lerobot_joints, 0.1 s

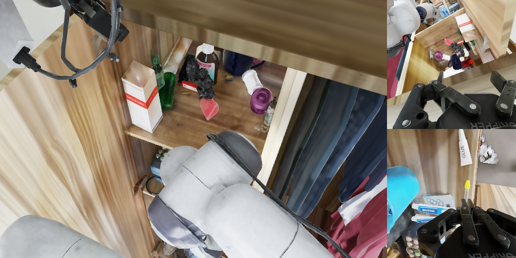R joints 63 69 -18 -119 -12 201 -11, 391 110 -350, 31 6 -95, -94 19 -29, 6. L joints -13 -62 12 -131 1 102 31, 315 240 468, 49 -20 -85, 56 82 14, 88. Camera -105 6 835, 56 13 -82, 22 -98 0
{"right_j1.pos": 63.3, "right_j2.pos": 69.3, "right_j3.pos": -18.5, "right_j4.pos": -119.3, "right_j5.pos": -11.5, "right_j6.pos": 200.7, "right_j7.pos": -11.0, "right_grip.pos": 7, "left_j1.pos": -13.0, "left_j2.pos": -61.6, "left_j3.pos": 11.6, "left_j4.pos": -131.4, "left_j5.pos": 1.4, "left_j6.pos": 101.6, "left_j7.pos": 31.2, "left_grip.pos": 100}

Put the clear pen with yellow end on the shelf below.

{"right_j1.pos": 63.6, "right_j2.pos": 72.2, "right_j3.pos": -19.3, "right_j4.pos": -116.7, "right_j5.pos": -11.2, "right_j6.pos": 199.8, "right_j7.pos": -11.3, "right_grip.pos": 0, "left_j1.pos": -13.0, "left_j2.pos": -61.6, "left_j3.pos": 11.6, "left_j4.pos": -131.4, "left_j5.pos": 1.4, "left_j6.pos": 101.6, "left_j7.pos": 31.2, "left_grip.pos": 100}
